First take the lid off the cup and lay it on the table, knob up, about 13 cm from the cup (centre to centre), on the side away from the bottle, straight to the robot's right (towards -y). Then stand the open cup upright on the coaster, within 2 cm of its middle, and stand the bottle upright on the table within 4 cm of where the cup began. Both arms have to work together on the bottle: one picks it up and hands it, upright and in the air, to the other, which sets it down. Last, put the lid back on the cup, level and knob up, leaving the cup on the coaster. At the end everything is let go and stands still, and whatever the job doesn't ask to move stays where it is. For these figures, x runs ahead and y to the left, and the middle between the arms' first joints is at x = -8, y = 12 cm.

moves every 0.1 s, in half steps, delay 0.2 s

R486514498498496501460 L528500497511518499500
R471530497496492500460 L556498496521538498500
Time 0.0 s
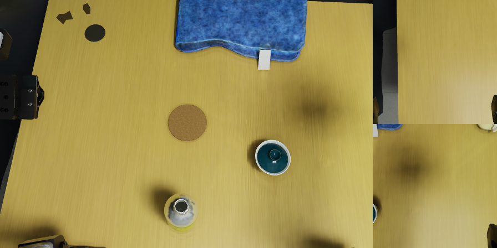C569 R603633310503586551600498498089 L425636315502589546600499496098

R451554491491486500468 L598502473535562494500
R436562492491482500489 L630494456546580488500
R424572491491478500494 L648496438550592484500
R420578493490478498500 L655494435552598478500
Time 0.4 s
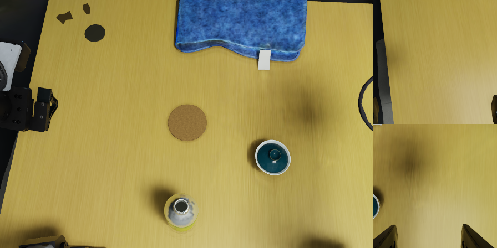C569 R596642308498589545600499506049 L436640311515584552597499475098

R417584495490476498500 L654500436549600473500
R418584497489476496500 L649502436547600469500
R416584498489476496500 L643506432546602463500
R414584499489476496500 L638508428546604459500
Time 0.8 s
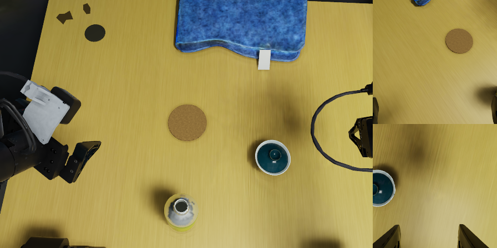C569 R581657305492594534597500523048 L458644299549570553574498433098

R415590500489476496500 L627520422545606457500
R415594500487478496500 L619528417546608454500
R422586501489480496500 L595558414543608452500
R427576501492482497500 L575580408537608450500
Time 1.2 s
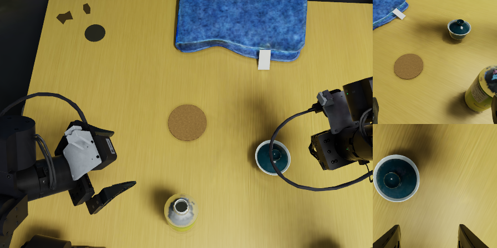C569 R567671302489596524592500539048 L477653288581551529533501406098

R443560502496488497500 L543592422529596452500
R453548504496492497500 L524596436524586454500
R473530505 L510580461504560464500
R487516505 L503566479487538475500
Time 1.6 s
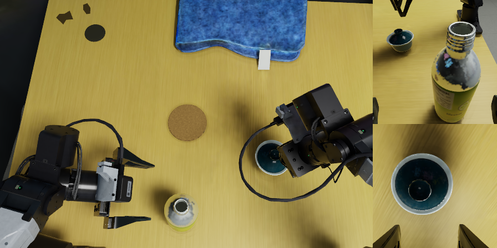C569 R556682301489598518587501549048 L486674277592537488486502401098

R498508501 L500526487490520480500
R500506500 L503488496502510481500
R501508497 L504468498507502483500
R501508497 L503470496500500487500
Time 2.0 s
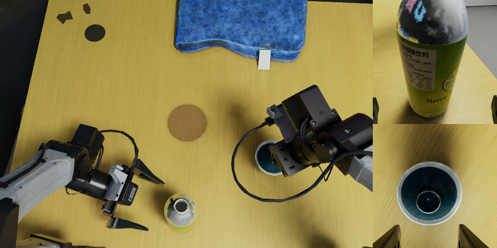C569 R555683302489598519587501549048 L486686275590531470470496405098

R500508496 L503472496495498489500
R500506496 L503472496493498490500
R501504497 L503476496494498492500
L501482497495498494500
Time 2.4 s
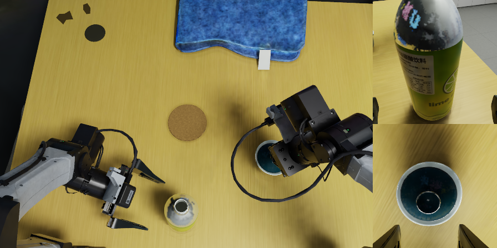C569 R555684302489598518588501548048 L487684275591529470469499405098

L501490497
hold
hold
hold
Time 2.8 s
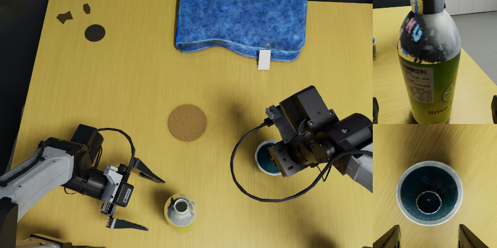C569 R555684302490598518588500548048 L487682274592525470470498405098

hold
R497510504
R495518507
R490526512500498500500
R488528515
R487530518
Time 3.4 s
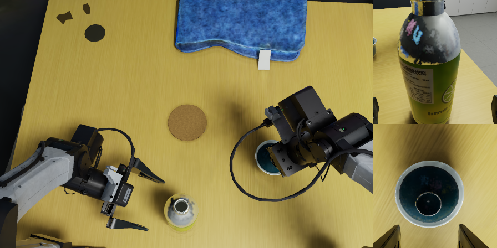C569 R555687302490598516588500548048 L487682274592525470470498405098

R487534518
R489528514505498502500
R489522514505498502500
R490508512506498504500
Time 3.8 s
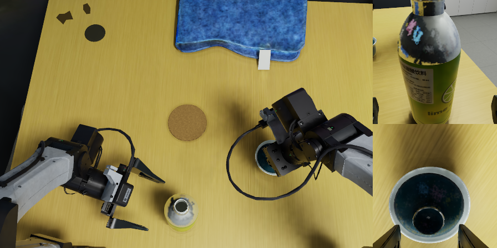C569 R554692303491598516588500548048 L487682274592525470470497405098

R492502511506498504500
R495500507
R495498507
R496496504
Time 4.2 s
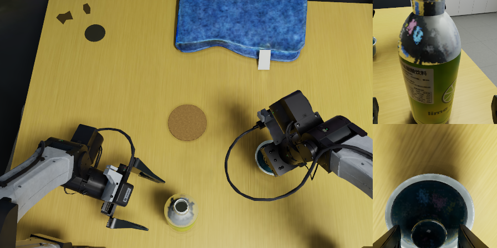C569 R553694304490598517587500549048 L487682274592525470470498405098

R496496504
R497496504
R496496502
R498496501500500500471
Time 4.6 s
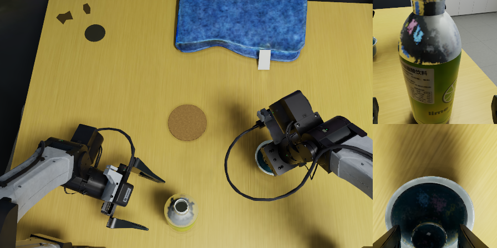C569 R553694305490598518587500549048 L487682274592525470470498405098

R498498501500500500471
R498498501500500500485
R498498501500500500494
R498498501500500500494
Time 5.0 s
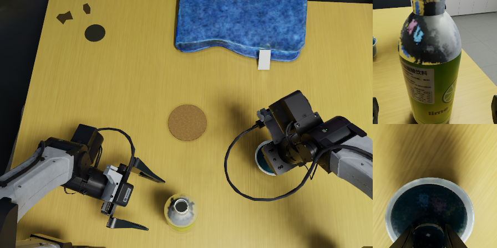C569 R553694305490598518587500549025 L487682274592525470470498405098

R498498501500500500494
R498498501500500500504
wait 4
R500484500
R500472500
R500458500
R502448499
R521446494500506500500
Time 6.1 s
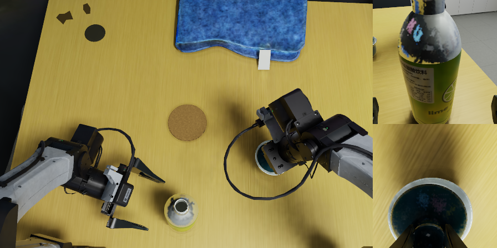C569 R552691305490598518587500549025 L487682274592525470470498405098

R541446488500514500500
R578472481500526500500
R609498481500534500500
R625532482498540501500
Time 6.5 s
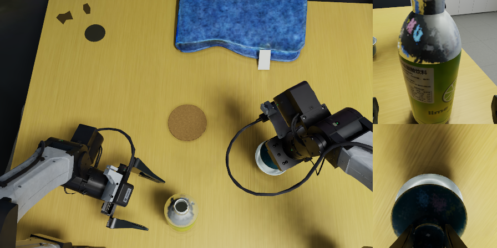C569 R556684305490598519589500546025 L487682274592525470470498405098

R627558481496540500500
R607568495498534501500
R591566508503530501500
R559562515508520503500
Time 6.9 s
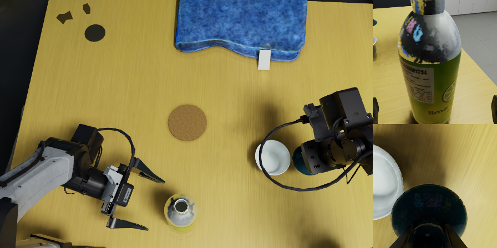C569 R579692302497598517598499519025 L487682274592525470470498405098

R535562516508516503500
R513554513505508502500
R505546511505504502500
R505532509505504502500
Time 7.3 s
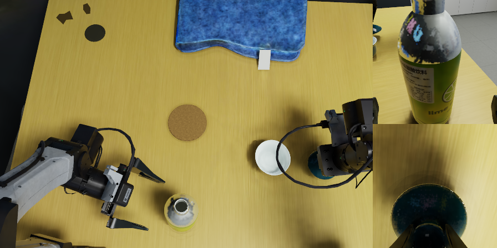C569 R584700302499598518599499512025 L487682274592525470470498405098

R505528506505502502500
R505526502
R506524499
R505520497
